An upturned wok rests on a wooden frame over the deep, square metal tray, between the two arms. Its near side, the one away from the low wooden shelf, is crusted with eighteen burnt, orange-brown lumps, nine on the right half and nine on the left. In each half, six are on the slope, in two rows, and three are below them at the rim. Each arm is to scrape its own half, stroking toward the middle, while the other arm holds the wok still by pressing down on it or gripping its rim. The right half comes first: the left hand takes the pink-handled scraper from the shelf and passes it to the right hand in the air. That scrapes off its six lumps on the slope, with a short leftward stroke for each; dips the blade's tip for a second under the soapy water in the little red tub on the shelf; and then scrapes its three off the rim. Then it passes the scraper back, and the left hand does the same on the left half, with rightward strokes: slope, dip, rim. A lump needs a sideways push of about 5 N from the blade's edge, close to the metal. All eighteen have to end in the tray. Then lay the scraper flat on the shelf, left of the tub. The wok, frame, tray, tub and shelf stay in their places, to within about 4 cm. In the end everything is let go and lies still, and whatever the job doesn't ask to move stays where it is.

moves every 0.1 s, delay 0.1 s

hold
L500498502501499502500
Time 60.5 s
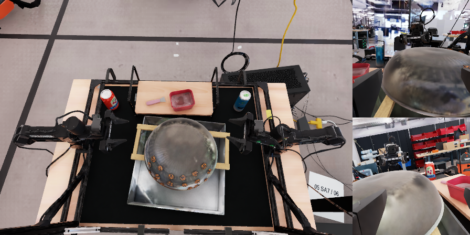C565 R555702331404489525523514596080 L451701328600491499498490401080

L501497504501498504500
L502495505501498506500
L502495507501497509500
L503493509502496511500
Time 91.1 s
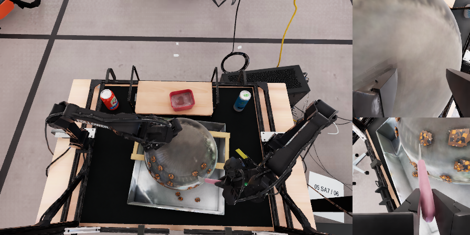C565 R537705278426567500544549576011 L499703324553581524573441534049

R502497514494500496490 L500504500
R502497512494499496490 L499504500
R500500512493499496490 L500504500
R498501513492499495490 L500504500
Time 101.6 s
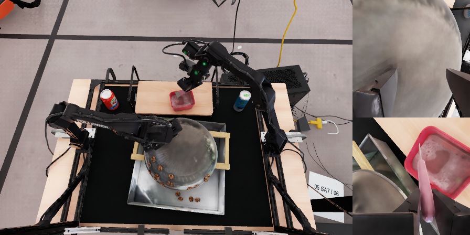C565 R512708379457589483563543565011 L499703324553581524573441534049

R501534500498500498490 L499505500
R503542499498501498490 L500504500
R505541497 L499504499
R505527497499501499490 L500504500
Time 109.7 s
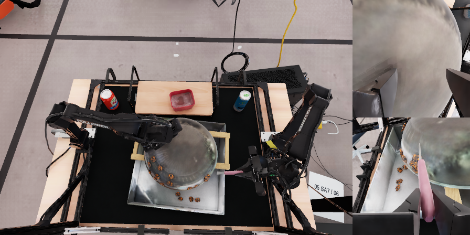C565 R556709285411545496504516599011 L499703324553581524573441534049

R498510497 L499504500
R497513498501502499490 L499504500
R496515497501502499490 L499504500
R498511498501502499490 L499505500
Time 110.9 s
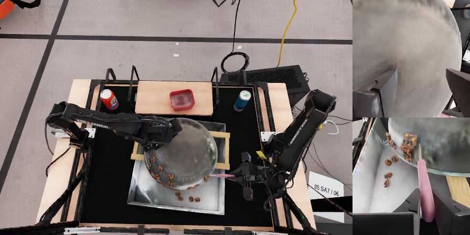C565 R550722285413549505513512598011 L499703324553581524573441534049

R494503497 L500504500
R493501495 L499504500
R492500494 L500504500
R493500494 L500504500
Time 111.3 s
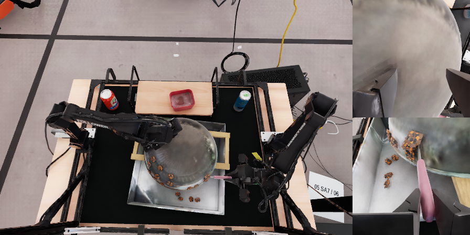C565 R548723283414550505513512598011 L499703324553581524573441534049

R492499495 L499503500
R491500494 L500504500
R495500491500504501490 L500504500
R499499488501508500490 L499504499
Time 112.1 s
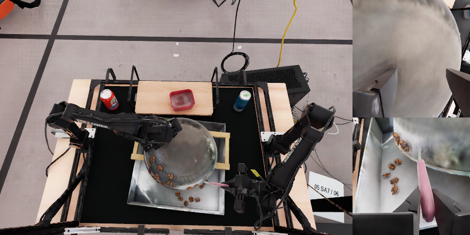C565 R545723276415549517526512596011 L499703325553581525573441534049

R491501492500509500490 L500503500
R489501492500510500490 L499503500
R489500492500510500490 L499503499
R493500494500507500490 L500503500
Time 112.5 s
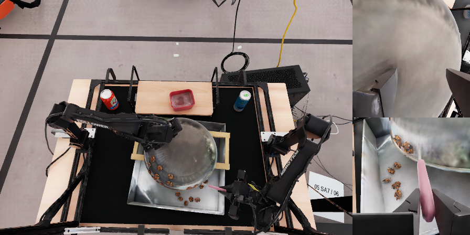C565 R542723273418549528538512592011 L499703325553581525573441534049

R491501497500506500490 L500503500
R488502499500507500490 L500504500
R490501499500505500490 L499503499
R492501498 L499503499
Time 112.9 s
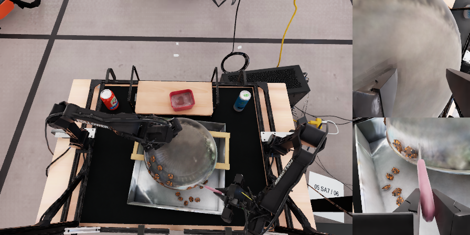C565 R538724272421549535546512588011 L499703325553581525573441534049

R492500496 L500504500
R490500497 L500503500
R490500497 L500502500
R490500497 L500503499
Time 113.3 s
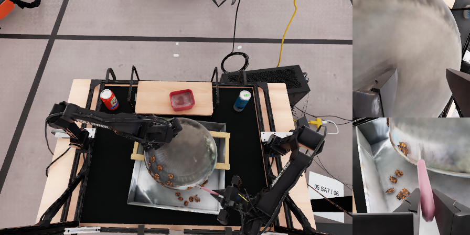C565 R534724270421549536547512588011 L499703325553581525573441534049

R490500497 L499504499
R499499496500502500490 L499503499
R508499494 L499503500
R513499493499503500490 L500503500
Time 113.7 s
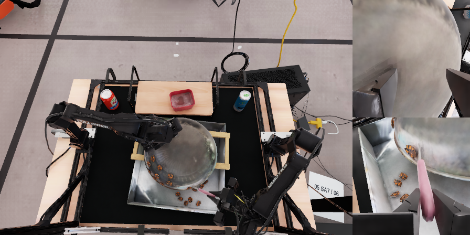C565 R532723269421549537548512587011 L499703325553581525573441534049

R513499494500503499490 L500504500
R505499499500504500490 L500504500
R498501504500504500490 L499503499
R493501506 L499503500
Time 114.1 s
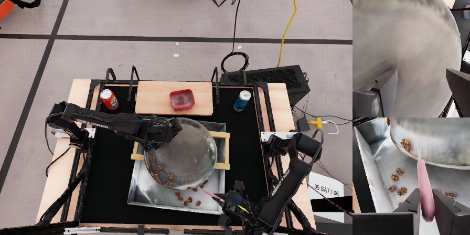C565 R536723268423549541552512585011 L499703325553581525573441534049

R493501506 L500504499
R492501503 L500503500
R491501500 L499503499
R490500497 L500503499
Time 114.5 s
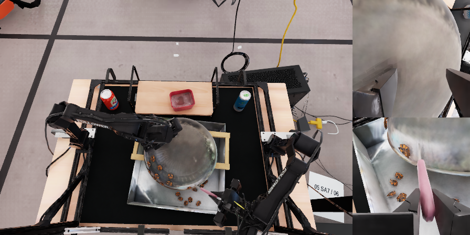C565 R533723269424549541553512584011 L499703325553581525573441534049

R491500497 L500503500
R490500497501501500490 L500503499
R490500497 L500504499
R495498498501501501490 L500497501501500500500
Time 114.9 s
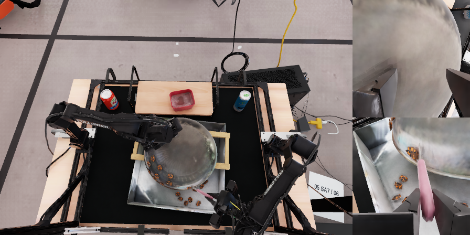C565 R528724268424549542554512583011 L499703325553581525573441534049

R499496499502501503490 L501491501501499499500
R500496499 L501494501
R502492500503502504490 L502489503502495494500
R504488500504502505490 L503484505505491488500
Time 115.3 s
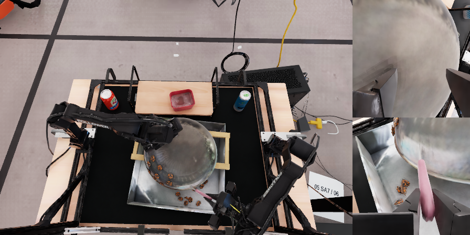C565 R528722267423545544555512583011 L499701325554580527572440535049

R505484502504502507490 L505479507506489485500
R506483504505502506490 L505478508506489485500
R506484505504502506490 L506477509506489486500
R505484506504502506490 L506477509506489486500
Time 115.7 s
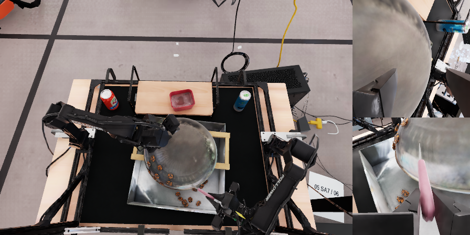C565 R530716268421536549556511582011 L501694327563567540554426539049

R505484506504502505490 L507476510506488485500
R505484507504502504490 L507476511506488485500
R506484507504502505490 L506476510506489485500
R506484506504502505490 L506477510506489486500
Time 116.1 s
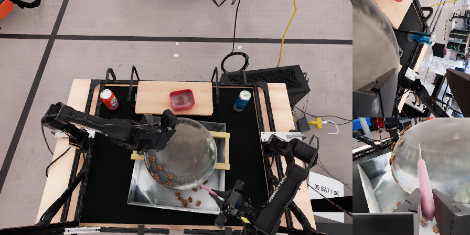C565 R532709271420528553558510581011 L503685331567550555531414540049

R506484505504502505490 L505477509506489486500
R506484506504502505490 L506477509506488485500
R503491504502501503490 L503486505503493491500
R501497501 L500494502501498497500
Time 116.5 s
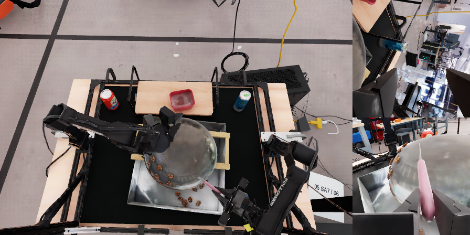C565 R534703273420519557559510580011 L505677334566532568508407536049

L500498500
hold
hold
hold
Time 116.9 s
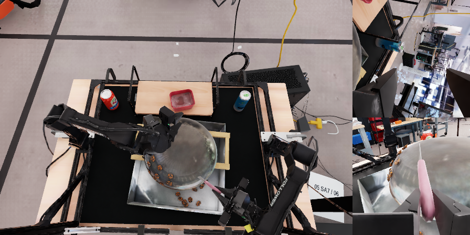C565 R534702273420519557559510580011 L505677333566531568507407536049

hold
R499500502499501501490
R495500507495503503490
R490499514488506505490
R486498521482509507490
R483497526477512510490
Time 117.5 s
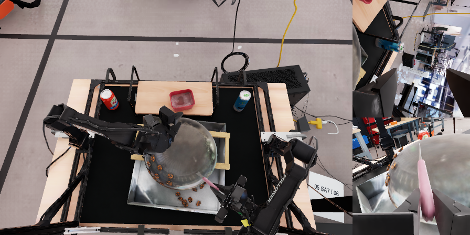C565 R532702277422521559563521575011 L505677334566531568507407536049

R480496532474514513490
R478494536472516517490
R477490539470516519490
R477487542469516521490
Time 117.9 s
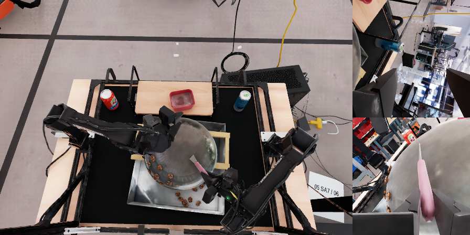C565 R524700293431529566566562542011 L505677334566531568507407536049

R478482545469516524490
R480479545471516526490
R483477547473515527490
R487475547475514527490
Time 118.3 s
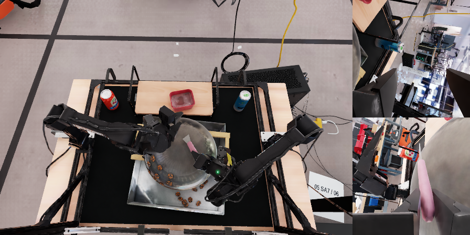C565 R517694309435532569547588504011 L505676334566531568507407536049

R491473545478513527490
R494473541482511525490
R498475537485509522490
R500479531489507518490
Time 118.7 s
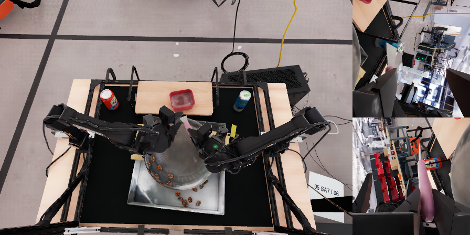C565 R514684328436526572506595471011 L505676334566531568507407536049

R501484522492505514490
R501490513495503509490
R500496505498501504490
hold
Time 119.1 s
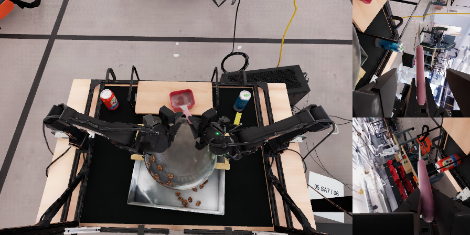C565 R515679334436523574492593464011 L505676334566531568507407536049

hold
hold
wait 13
L508504508
L522511526499499502500
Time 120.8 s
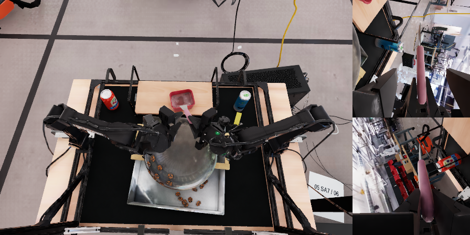C565 R515679335436523574491593464011 L505677334566531568507407536049

L526514533
L515508519
L504502504
hold
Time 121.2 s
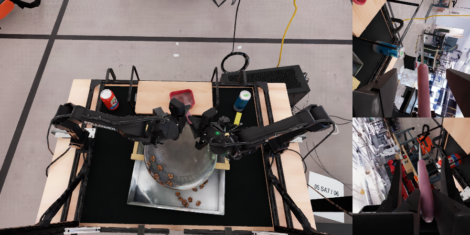C565 R515679335436523574491593464011 L513680343565533569508407537049

hold
hold
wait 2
L500500499500500500460
L500500500500500500460
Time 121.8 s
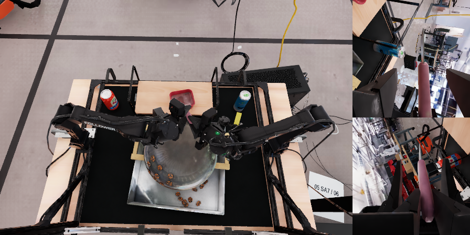C565 R515679335436523574491593464011 L513680342565533568509407537043

L500500500500500500463
L500500500500500500483
L500500499500501501491
L500500500500500501491
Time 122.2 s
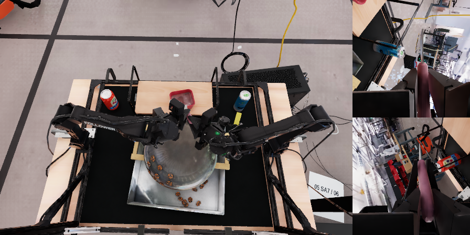C565 R515679334436523574491593464011 L513680342565533569508407537010

L500500500500500500491
hold
hold
hold
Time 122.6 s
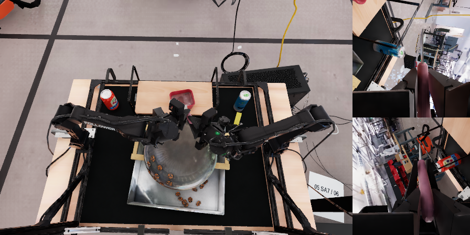C565 R515679334436523574491593464011 L513680342565533568508407537010

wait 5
R501500499500500500540
R500499500500500500540 L500499500
R500498500500500500532 L500498500
R500497500500500500512 L500498501
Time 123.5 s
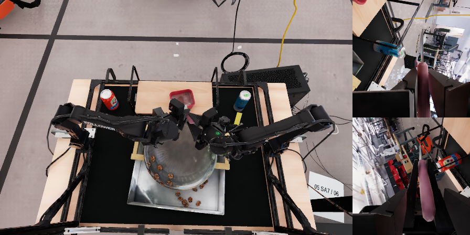C565 R515679334436523574491593464044 L513680342565533568509407537010

R503496497 L498496499
R506494494 L496493497
R510489490 L493489495
R513487488 L490485493
